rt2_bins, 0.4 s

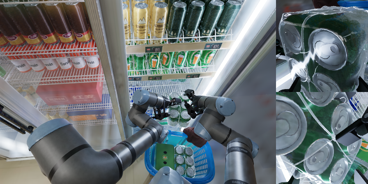R 560 -310 150, 61 15 -78, 63 51 59, 88. L 538 -226 129, 25 -71 -66, 16 70 -69, 88. Camera 73 2 890, 60 0 -80, -1 -100 0

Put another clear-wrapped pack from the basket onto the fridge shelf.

0 140 129 128 125 118 125 0 141 130 128 124 126 136 0
